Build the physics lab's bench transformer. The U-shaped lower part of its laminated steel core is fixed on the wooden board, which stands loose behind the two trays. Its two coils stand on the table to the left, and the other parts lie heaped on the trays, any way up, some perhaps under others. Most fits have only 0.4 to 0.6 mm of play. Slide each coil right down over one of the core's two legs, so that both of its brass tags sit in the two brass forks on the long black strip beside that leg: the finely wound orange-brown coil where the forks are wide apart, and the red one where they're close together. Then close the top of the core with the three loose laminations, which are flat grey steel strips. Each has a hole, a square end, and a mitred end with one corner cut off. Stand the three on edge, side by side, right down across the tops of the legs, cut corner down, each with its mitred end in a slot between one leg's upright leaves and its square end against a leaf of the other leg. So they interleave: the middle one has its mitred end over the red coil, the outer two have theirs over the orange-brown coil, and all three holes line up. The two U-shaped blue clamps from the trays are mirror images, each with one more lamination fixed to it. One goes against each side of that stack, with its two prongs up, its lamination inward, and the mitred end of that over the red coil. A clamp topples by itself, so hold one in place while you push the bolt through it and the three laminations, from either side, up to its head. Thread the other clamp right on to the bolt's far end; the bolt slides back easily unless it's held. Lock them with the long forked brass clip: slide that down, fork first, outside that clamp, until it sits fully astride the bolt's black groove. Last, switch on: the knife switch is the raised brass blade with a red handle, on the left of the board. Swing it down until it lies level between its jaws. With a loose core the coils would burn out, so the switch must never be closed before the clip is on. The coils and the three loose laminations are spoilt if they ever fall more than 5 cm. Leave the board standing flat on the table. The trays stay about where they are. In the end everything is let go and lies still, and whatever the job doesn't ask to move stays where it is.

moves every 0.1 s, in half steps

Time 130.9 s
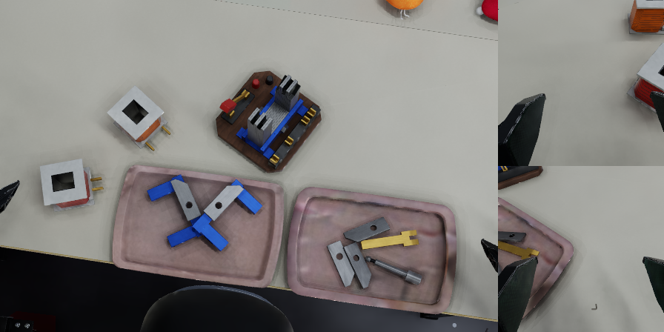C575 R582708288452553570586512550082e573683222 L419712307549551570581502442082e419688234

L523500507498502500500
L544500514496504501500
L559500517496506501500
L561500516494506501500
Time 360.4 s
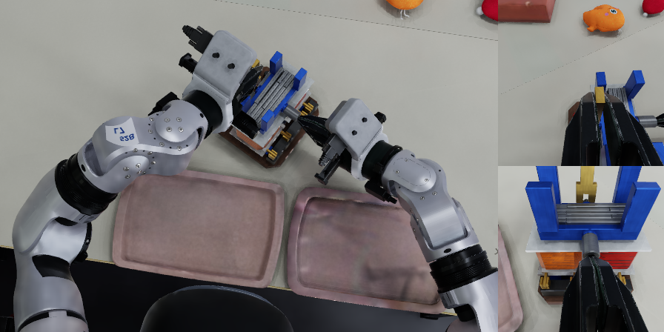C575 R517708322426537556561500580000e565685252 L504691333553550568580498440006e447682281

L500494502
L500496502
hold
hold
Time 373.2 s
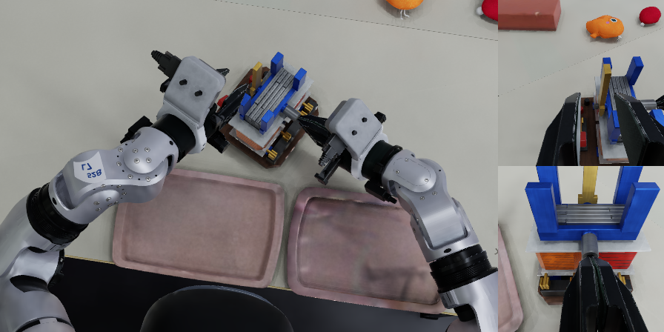C575 R517707322426537556560500580000e565685252 L498690328556541572580497440026e439687274

L484496502490504499494
L484496502488504500500
L484500502488502498494
L486502502488502498495
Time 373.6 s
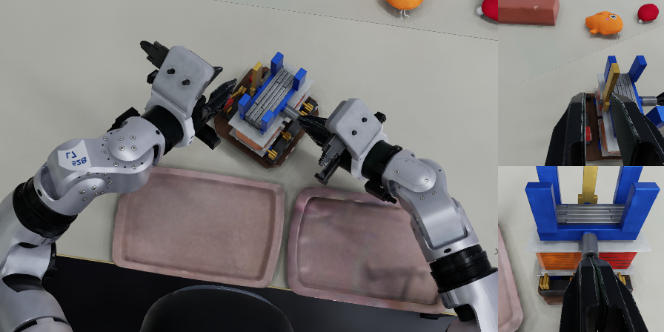C575 R517707322426537556560500580000e565685252 L495689329558545569579493439018e437684275

L488502502490500497492
L488502502490500499494
L490504499488500500495
L490506499488500500500
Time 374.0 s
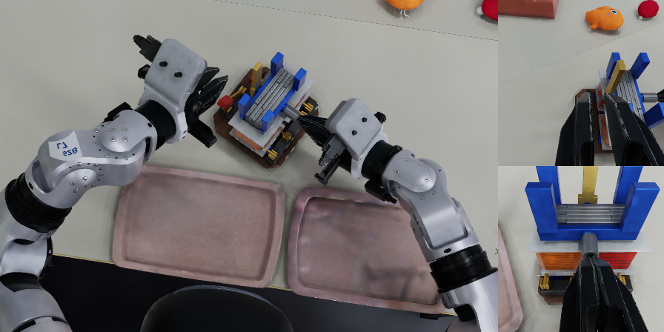C575 R517707322426537556560500580000e565685252 L493689329558548566578489439010e437683275

L494510499488502500500
L492510501488500500500
L494512501488502500500
L496514499488502500500
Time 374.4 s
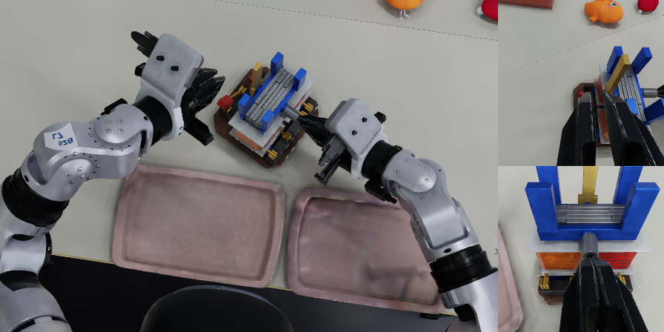C575 R517707322426537556560500580000e565685252 L492690329558552562578485439009e437682276

L498516498488502500500
L500518498486502502500
L502524500484504502491
L504530498482506502491
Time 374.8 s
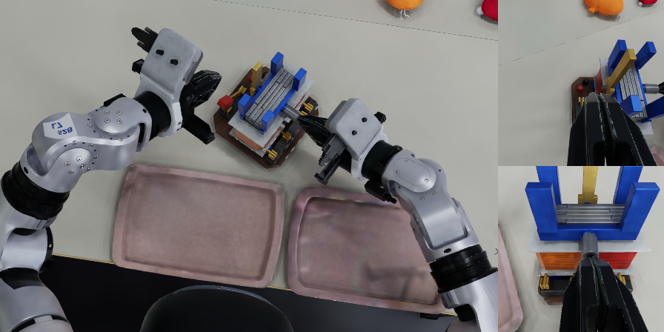C575 R517707322426537556560500580000e565685252 L492693329559556558577481439001e438680277

L506548501475510507500
L507558505471514510500
L502550504477510509500
L500548502481508509500
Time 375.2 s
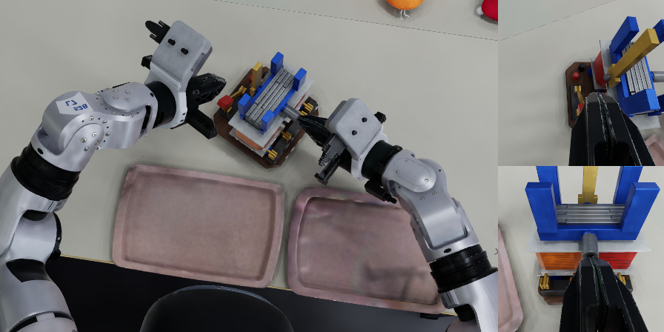C575 R517707322426537556560500580000e565685252 L494700330560565546574476437000e440678279

L504542501483508506500
L504538503485508508500
L502534504487506508500
L502528502493504505500
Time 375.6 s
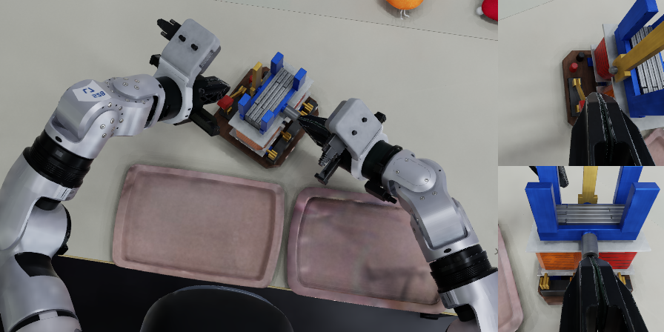C575 R517707322426537556560500580000e565685252 L495705331560571538572474436000e443676281

L502524502
L504520501
L504522501
L504522501496502501500
